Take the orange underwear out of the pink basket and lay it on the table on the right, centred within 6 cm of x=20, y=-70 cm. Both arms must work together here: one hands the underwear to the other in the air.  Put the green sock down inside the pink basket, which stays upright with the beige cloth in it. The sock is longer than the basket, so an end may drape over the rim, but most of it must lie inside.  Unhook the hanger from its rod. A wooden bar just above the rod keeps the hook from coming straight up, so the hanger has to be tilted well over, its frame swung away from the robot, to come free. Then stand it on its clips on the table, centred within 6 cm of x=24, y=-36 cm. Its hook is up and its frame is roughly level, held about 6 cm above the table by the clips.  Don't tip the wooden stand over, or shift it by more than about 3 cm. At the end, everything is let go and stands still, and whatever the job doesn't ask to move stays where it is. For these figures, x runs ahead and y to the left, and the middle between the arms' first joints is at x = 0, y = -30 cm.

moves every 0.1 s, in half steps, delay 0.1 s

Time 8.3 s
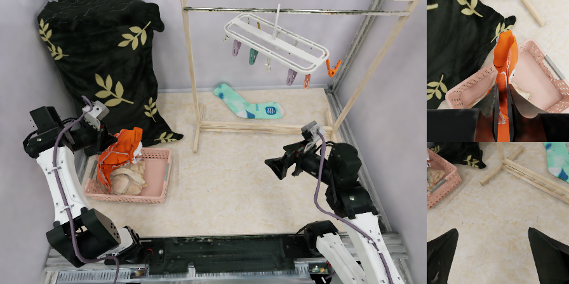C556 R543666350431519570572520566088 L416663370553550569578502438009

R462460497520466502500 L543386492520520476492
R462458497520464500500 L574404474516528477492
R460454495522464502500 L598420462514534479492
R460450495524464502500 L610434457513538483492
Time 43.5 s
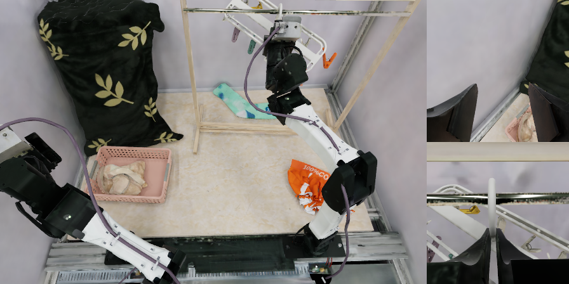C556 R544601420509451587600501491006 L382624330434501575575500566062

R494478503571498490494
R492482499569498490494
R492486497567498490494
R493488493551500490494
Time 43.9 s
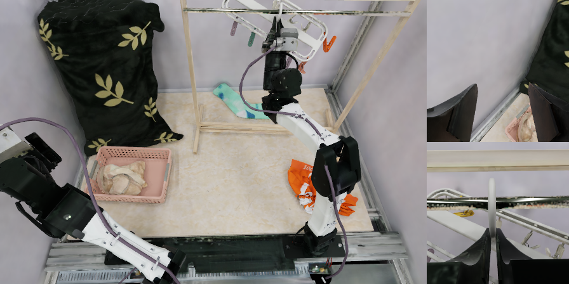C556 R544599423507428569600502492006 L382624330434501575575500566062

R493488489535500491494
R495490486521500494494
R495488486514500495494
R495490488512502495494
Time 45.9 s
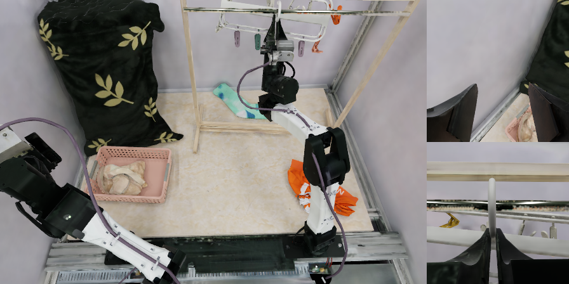C556 R543597422503416553600499492006 L382624330434501575575500566062

hold
hold
hold
hold
hold
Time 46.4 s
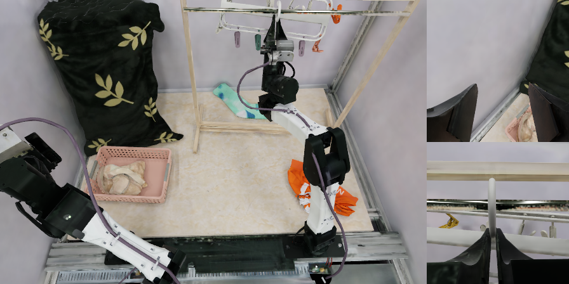C556 R543597422503416554600499492006 L382624330434501575575500566062

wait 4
R501496494
R501490488
R500486482
R500480478
R498474472
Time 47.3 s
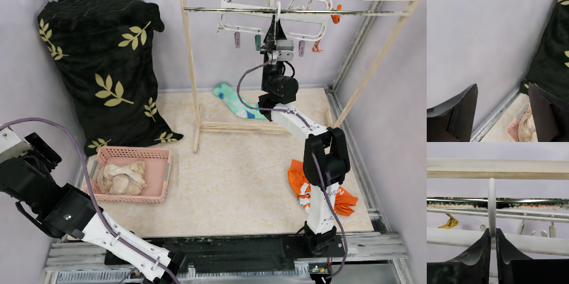C556 R543597423503416555600499492006 L382624330434501575575500566062

R501468464
R504464456
R502460450
R501464446
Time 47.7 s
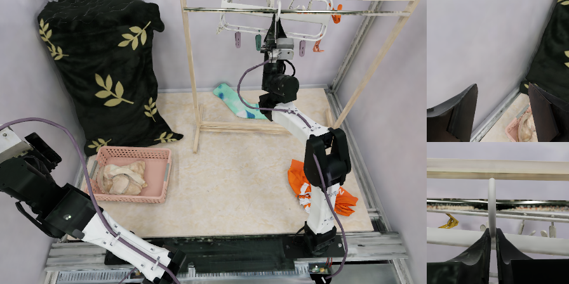C556 R544596422504417555600499492006 L382624330434501575575500566062

R496476449
R496482451
R498482450
R500484454
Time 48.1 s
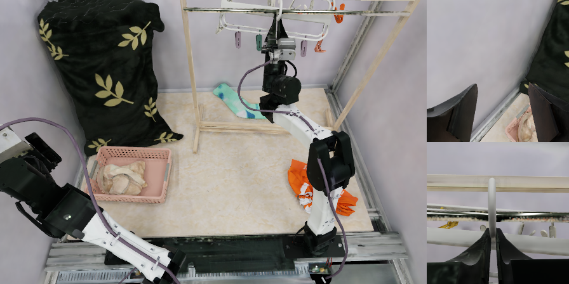C556 R543594418503417555600499492006 L382624330434501575575500566062

R500488456
R500490456
R500490458
R499486460506498503494
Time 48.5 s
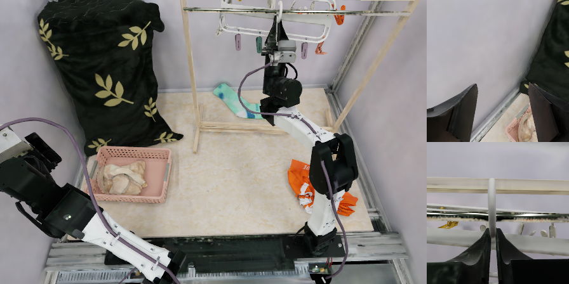C556 R543595416503418556600498492006 L382624330434501575575500566062

R501482462508498503494
R503482464508498503494
R503482464508500503494
R503484466506500503494
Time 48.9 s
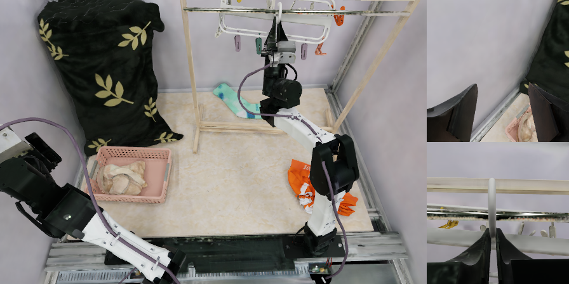C556 R543595415503418557600498492006 L382624330434501575575500566062

R505482468508500503494
R504484476506500503494
R503492490
R500498496
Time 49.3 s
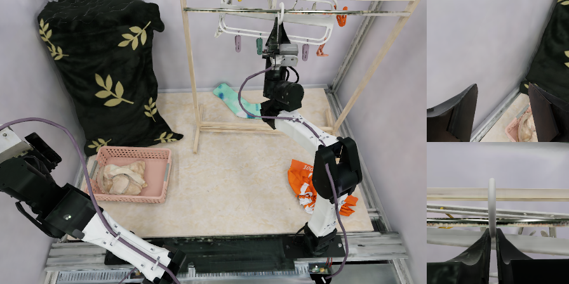C556 R543593412504416555600499492006 L382624330434501575575500566062

hold
hold
hold
hold
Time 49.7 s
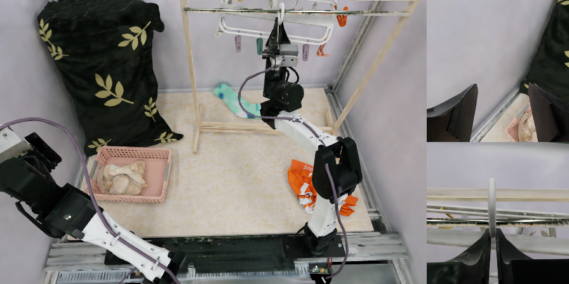C556 R543593411504416555600499492006 L382624330434501575575500566062

R500514480496500502494
R497532460490498501494
R495552445480500502494
R495562441472500504494
R500556458474502504494
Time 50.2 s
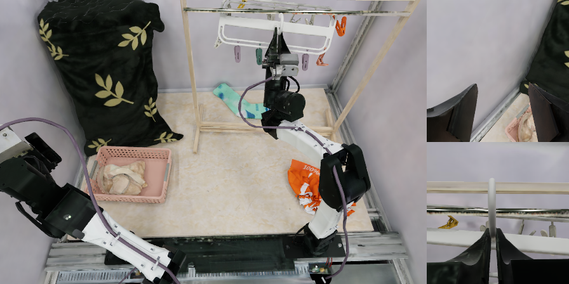C556 R542598402503420560600500494006 L382624330434501575575500566062

R499570470466504503494
R496584480458504500494
R489588487456502498494
R485594485454502498494
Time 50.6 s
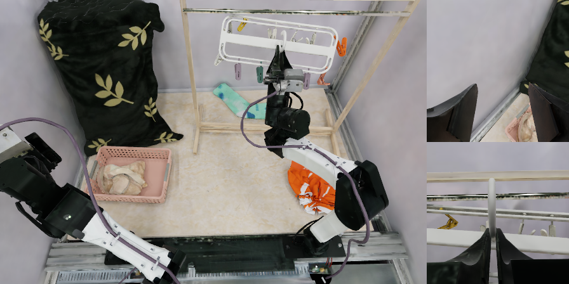C556 R542605392506428569600503494006 L382624330434501575575500566062

R483600487452504496494
R475612488448502494494
R467618489451502492494
R465618489455502492494
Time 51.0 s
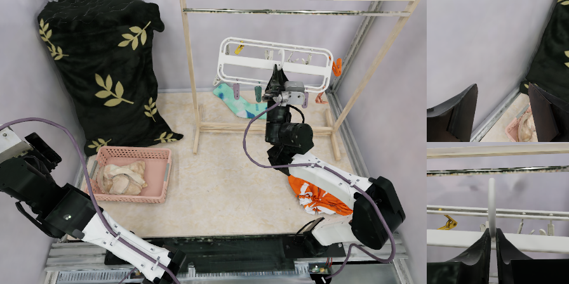C556 R541613385507438579600504495006 L382624330434501575575500566062

R461622487457502492494
R468602497463504491494
R468598493467504489494
R467594489469504491494
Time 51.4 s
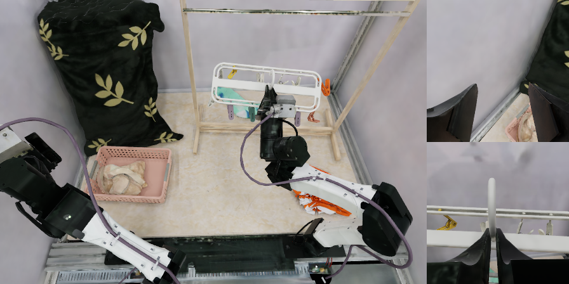C556 R537625380506451587600504496006 L382624330434501575575500566062

R460604478469500491494
R465586487475500490494
R469586485475502492494
R469586481474502494494
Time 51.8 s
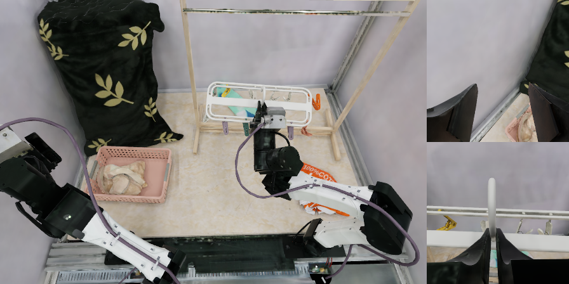C556 R532636375504461592600502497006 L382624330434501575575500566062

R460598472472500494494
R466582481477500492494
R469582481478502494494
R466588479476502496494
